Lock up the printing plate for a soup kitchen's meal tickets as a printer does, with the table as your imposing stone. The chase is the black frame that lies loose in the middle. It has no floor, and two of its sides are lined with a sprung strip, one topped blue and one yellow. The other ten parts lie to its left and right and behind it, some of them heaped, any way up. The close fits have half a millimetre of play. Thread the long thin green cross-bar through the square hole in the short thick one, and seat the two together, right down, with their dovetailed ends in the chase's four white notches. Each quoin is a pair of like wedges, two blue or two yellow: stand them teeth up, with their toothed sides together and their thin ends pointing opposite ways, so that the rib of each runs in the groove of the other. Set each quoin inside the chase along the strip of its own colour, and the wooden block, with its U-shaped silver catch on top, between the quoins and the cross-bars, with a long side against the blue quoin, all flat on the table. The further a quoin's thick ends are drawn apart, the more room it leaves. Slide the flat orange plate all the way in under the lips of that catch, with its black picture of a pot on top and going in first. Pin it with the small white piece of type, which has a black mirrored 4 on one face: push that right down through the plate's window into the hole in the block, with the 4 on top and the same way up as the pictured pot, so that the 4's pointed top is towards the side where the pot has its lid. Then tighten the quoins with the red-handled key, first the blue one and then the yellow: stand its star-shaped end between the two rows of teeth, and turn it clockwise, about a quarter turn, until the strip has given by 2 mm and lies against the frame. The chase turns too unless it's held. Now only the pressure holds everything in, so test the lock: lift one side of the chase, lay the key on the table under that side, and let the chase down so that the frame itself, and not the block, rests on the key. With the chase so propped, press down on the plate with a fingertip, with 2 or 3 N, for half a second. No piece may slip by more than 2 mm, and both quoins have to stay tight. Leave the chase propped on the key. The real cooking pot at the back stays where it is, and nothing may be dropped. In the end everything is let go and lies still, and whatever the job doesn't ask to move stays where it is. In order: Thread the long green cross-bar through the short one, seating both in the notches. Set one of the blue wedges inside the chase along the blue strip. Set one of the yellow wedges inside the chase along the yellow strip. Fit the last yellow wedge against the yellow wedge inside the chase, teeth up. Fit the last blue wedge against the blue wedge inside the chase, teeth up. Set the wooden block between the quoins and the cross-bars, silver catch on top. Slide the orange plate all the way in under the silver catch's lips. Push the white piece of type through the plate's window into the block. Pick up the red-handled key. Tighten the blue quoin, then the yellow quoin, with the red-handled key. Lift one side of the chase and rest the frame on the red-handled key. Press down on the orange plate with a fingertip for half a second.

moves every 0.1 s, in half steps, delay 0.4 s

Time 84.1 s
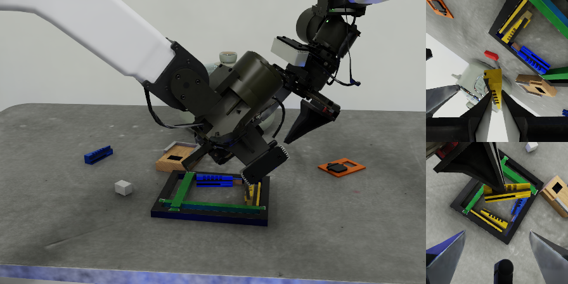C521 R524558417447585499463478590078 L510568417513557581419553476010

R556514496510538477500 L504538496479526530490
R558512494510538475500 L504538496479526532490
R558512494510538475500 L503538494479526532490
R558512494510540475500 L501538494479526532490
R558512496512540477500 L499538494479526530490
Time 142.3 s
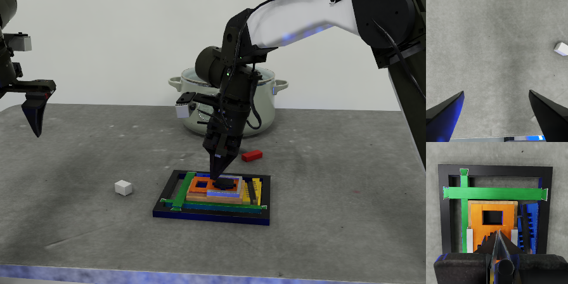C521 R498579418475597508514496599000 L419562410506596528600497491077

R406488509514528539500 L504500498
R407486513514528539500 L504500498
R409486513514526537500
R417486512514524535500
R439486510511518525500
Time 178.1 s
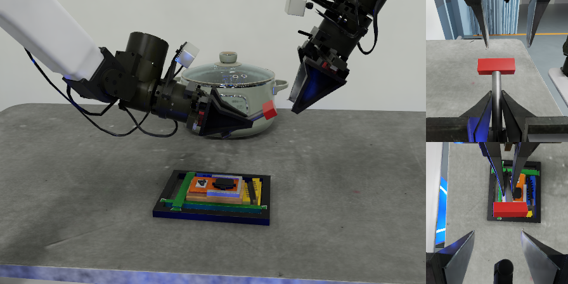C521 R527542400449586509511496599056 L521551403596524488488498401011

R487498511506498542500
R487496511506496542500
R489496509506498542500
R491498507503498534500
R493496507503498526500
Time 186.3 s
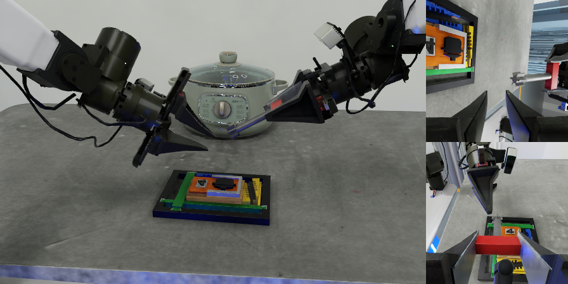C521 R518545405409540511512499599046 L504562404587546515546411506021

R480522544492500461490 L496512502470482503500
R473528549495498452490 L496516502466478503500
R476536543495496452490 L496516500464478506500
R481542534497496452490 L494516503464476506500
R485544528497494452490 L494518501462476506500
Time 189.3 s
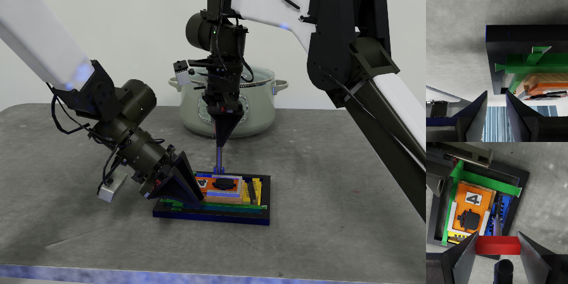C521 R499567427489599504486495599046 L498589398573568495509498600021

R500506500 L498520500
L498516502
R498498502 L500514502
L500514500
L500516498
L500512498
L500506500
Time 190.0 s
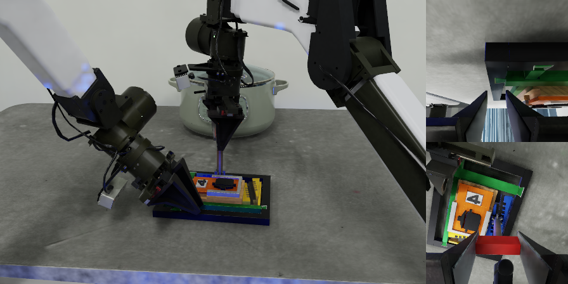C521 R500569427489599502486496599046 L497592398573569495509498600021

hold
L500500498502500502478
L500500498500500502478
L500500500502500502487
L498500500500502500487
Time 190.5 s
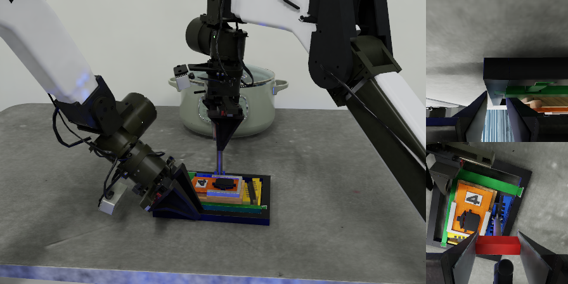C521 R500568427489599503486495599046 L497595398573568495509498600021

L498500500500500500487
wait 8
R500502500500498500490
R498504502
R498506502
R498508502
R500514500
R500516500
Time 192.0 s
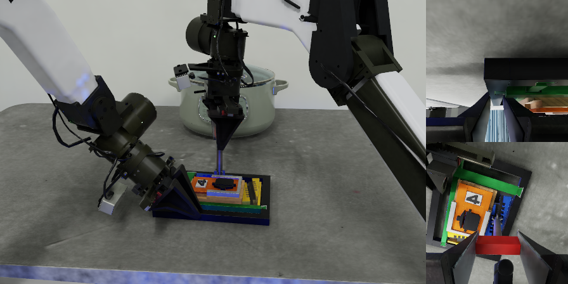C521 R500568427489599503485495599046 L497595398573569495509498600014

R498508502
R498504502
hold
hold
hold
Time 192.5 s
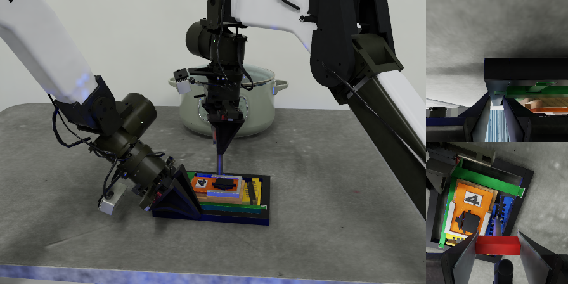C521 R500570427489599503485495599046 L497595398573569495509498600014

R500502500500514500490
R500502500500530500490
R500502500500540500490
R500502500500544500490
R500502502500544500490
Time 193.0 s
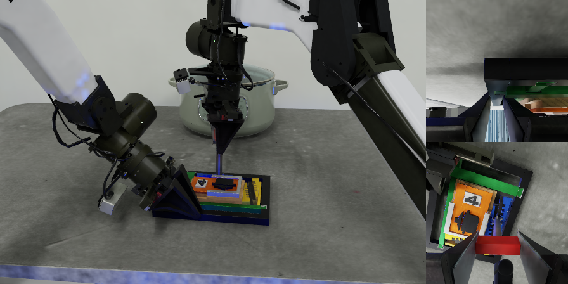C521 R500570427489599504486495599046 L497595398573569495509498600014

R498502502500544500490
R498502502500544500490
R498502502500544498490
R500502502500544498490
R500502502500546500490
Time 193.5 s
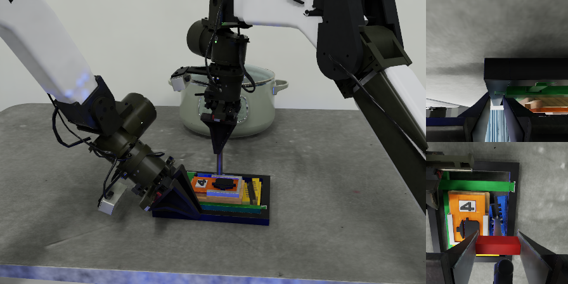C521 R500570428489599507515495599046 L497595398573569495509498600014

R500502502500546500490
R498502502500544500490
R498502502500544498490
R498502502502544498490
R500502504502546498490
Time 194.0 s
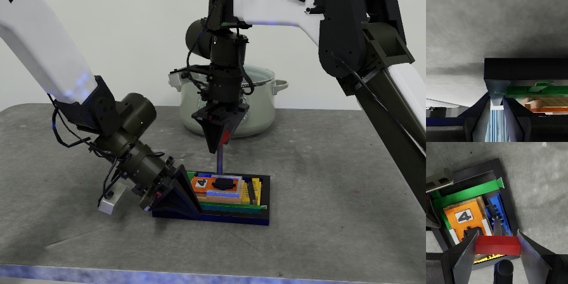C521 R501570428492599509547495588046 L497595398573568495509498600014

R500502504502546500490
R502502504500546500490
R502502504500544498490
R502502502500546498490
R502502502500548498490
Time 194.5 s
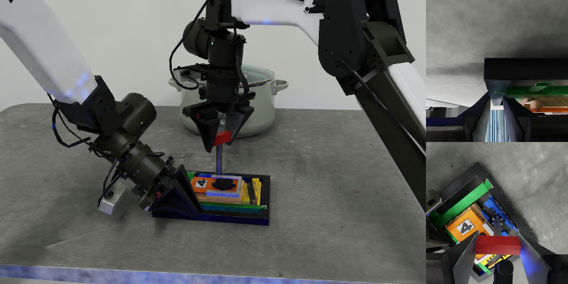C521 R501570428496599511574496567046 L497595398573568495509498600014

R504502502500548498490
R504502502500548498490
R506502501500548496490
R506502501500548496490
R506502501500546496490
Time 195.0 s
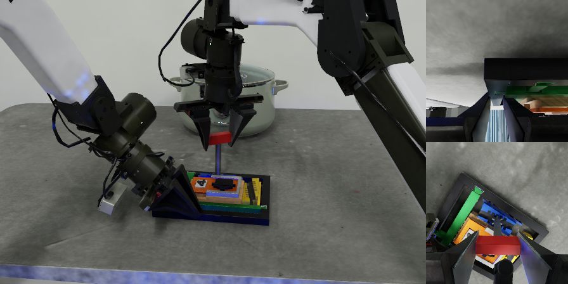C521 R501570429499599511592496540046 L497595398573568495509498600014

R508502501500546496490
R508502501500546496490
R508502501500548496490
R508502501502550496490
R510502501501550494490
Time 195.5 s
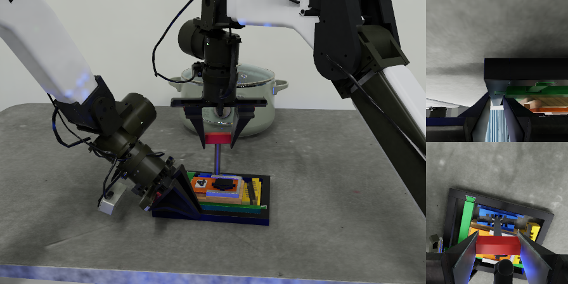C521 R501570429502599510600497507046 L497595398573568495509498600014

R510502501499548494490
R512502501499548494490
R512502501499542494490
R512502501499536494490
R514502501501524494490
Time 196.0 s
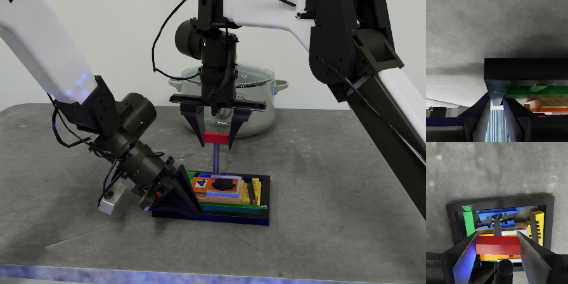C521 R501570428505599509597497474046 L497595398573568495509498600014

R514502501501514494490
R514504501501498492490
R512502501501484492490
R512502501501486492490
R512502501501492492490
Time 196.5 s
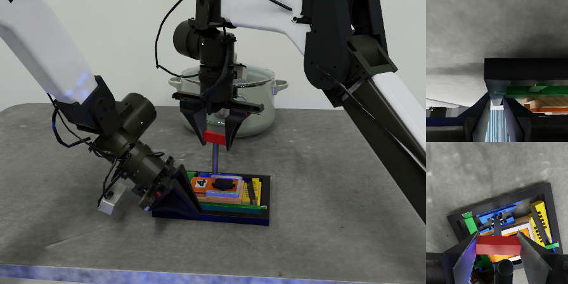C521 R501570428506600507589498454046 L497595398573568495509498600014

R512502501501498494490
R514502501501500494490
R512502501501500494490
R512502501501500492490
R512502501501500494490
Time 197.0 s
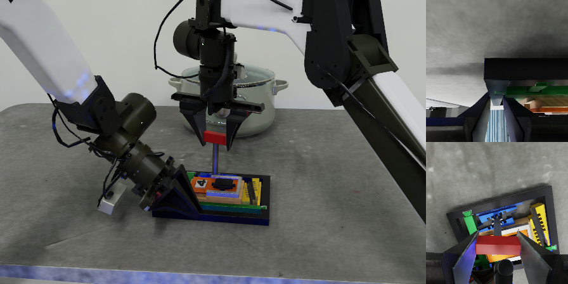C521 R501570428506600507592497460046 L497595398573568495509498600014

R512502503501500494490
R510502501501500494490
R510502501
R510502501
R508502501
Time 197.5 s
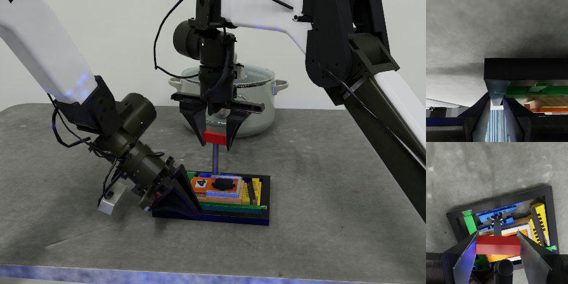C521 R501570428506600508592497460046 L497595398573568495509498600014

R508502501
R508502501
R508502501
R508502501
R508502501
R508502501
R508502501
R508494501
R506488501
R506484499
R506480501
R534470497502496498490
R558464494500490500490
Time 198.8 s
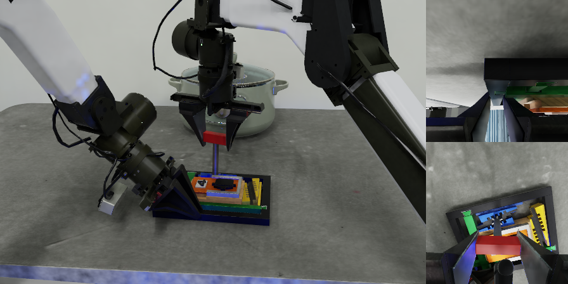C521 R501570428507599508592496461046 L497595398573568495509498600014

R540456494500488516490
R498464496502490524490
R491470491502480524490
R503470486500472524490
R509464489501472526490
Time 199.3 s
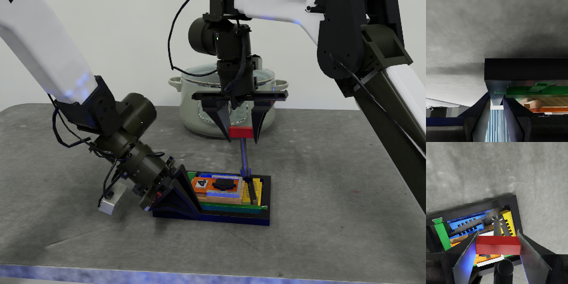C521 R516566427519598506591484463046 L497595398573568495509498600014

R499474486503466526490
R488488477503458526490
R451506473503456528490
R426514483503464530490
R414520488503470528490
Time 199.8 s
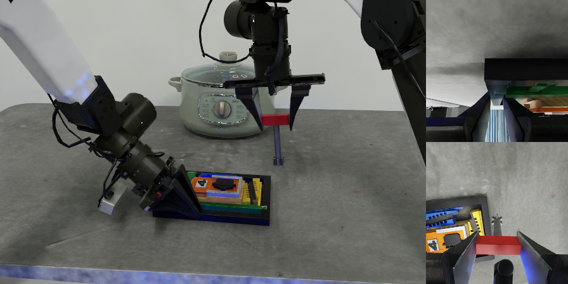C521 R529560423519598507596483477046 L497595398573568495509498600014

R423508494503480528490
R430502499505488528490
R430500503505492528490
R428500501503492528490
R432500501503492526490
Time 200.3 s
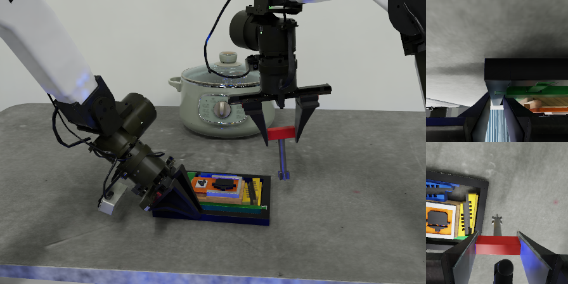C521 R528564417516598508599483504046 L497595398573568495509498600014

R434502501501494526490
R436502498501494526490
R440504500501496526490
R444506502501498526490
R444502504503498526490
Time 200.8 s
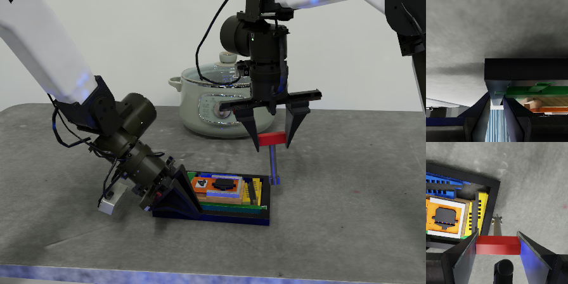C521 R524566417515598510598484509046 L497595398573568495509498600014

R446496503503498526490
R446492503503496526490
R448492501501498526490
R448490501501498526490
R448490501501498526490
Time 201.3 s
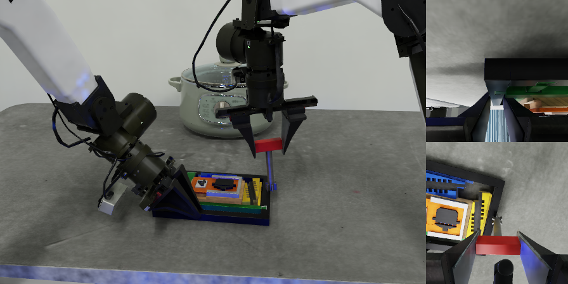C521 R523569417515598510598484510046 L497595398573568495509498600014

R456492500500498522490
R468492499500498518490
R470494499500498516490
R472496499499498514490
hold
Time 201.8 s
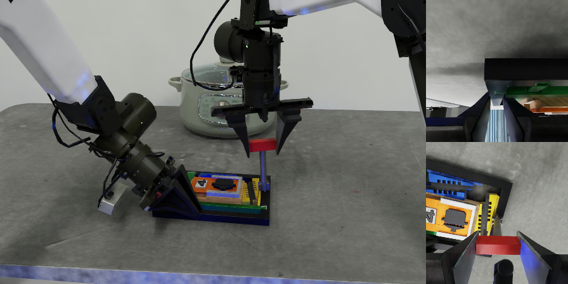C521 R521569417511599511599488510046 L497595398573568495509498600014

R508502499
R508502499
R506500499
R506500497
R504500500
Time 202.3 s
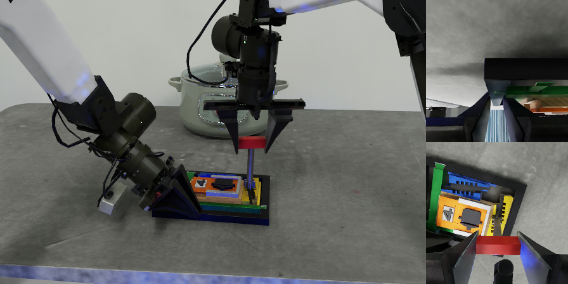C521 R516568417502599511599497511046 L497595398573568495509498600014

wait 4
R498502500
R496504500498502500490
R496506500
R496508500
R498508498
R498510500
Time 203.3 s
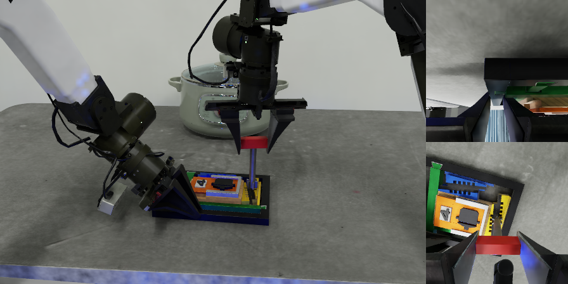C521 R516568417503599511599496511046 L497595398573568495509498600014

R496512500
R496514500
R496514500
R496514500
R496514500
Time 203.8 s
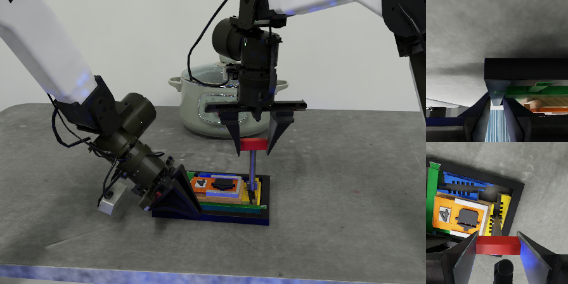C521 R516569417504599511599495510046 L497595398573569495509498600014

R496514500
R496514500
R496514500
R496512500
R496512502
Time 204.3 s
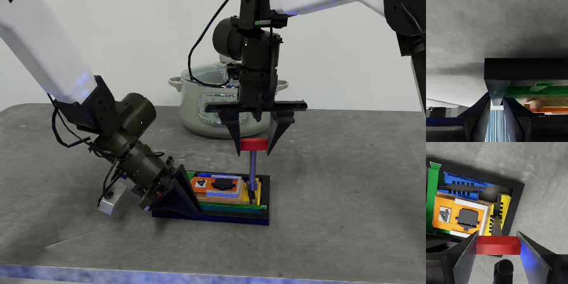C521 R517569417503599511599496510046 L497595398573569495509498600014

R496512500
R496512500
R496512500
R496512500
R496512500
R494502501
R494492503
R494494501
R494496499
R496496498
R496496498
R496498498
R496498498
R498498498
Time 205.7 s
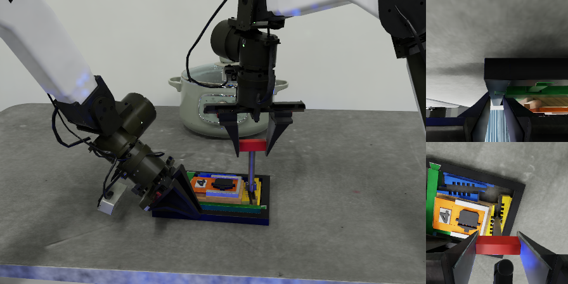C521 R516569417504599510599495510046 L497595398573569495509498600014

R500498498
R500500498
R500502498
hold
hold
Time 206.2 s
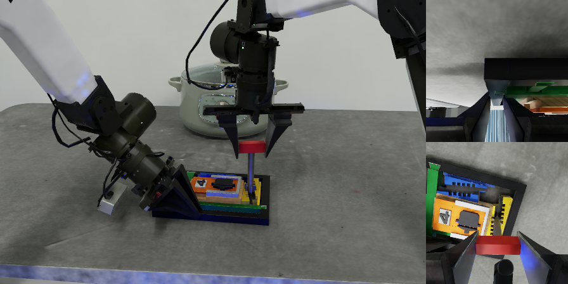C521 R516570417504599510599495510046 L497595398573569495509498600014

hold
hold
R500500500500512500490
R502500500500526500490
R504500500500536500490
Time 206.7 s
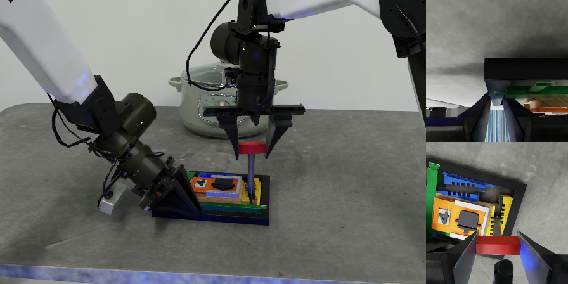C521 R516570417504599511599495510046 L497595398573569495509498600014

R504500500500542500490
R504500500500544500490
R504500498498544498490
R502500498498544498490
R502500498498544498490
R504500498498544498490
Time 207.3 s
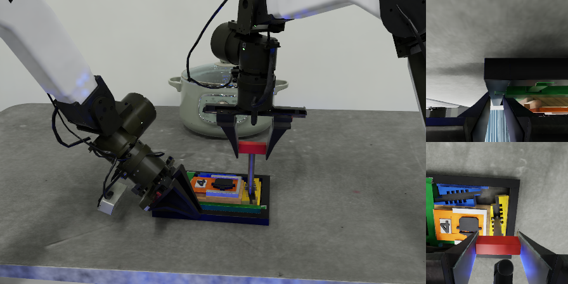C521 R516570417505599510599497488046 L497595398573569495509498600014

R504500496498544498490
R502500496500544498490
R502500496498546498490
R504500496498546500490
R503500494498546500490
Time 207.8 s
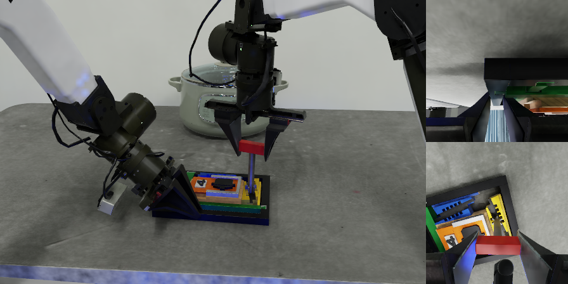C521 R517570417508599507590496456046 L497595398573569495509498600014

R501500494498546500490
R501500494496548500490
R501500494496548500490
R501500492496548500490
R501500492496546500490
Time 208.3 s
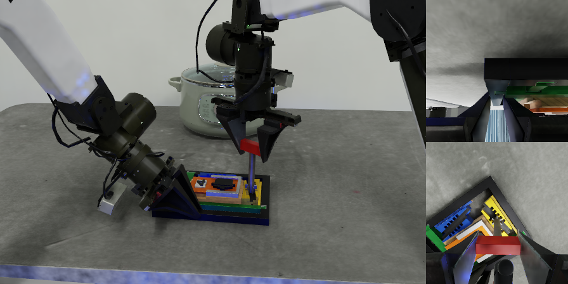C521 R517570416510599505571496430046 L497595398573569495509498600014

R501502492496546500490
R501500492496546500490
R501500492496548500490
R501500490496548500490
R501500490496548500490
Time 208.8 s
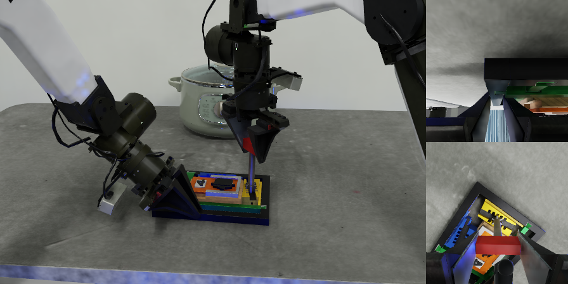C521 R518570416511599502544497410046 L497595398573569495509498600014

R501500490496546500490
R501500490494544501490
R503500488494544501490
R503500488494546501490
R501500486494548501490
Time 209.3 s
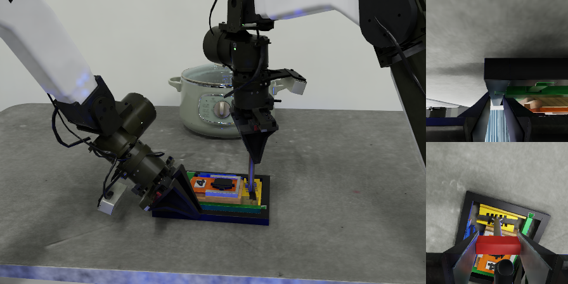C521 R517570416511599499511498401046 L497595398573569495509498600014

R501502486494548501490
R501500486492548503490
R500500484492548503490
R500502484492540503490
R498500482492534501490
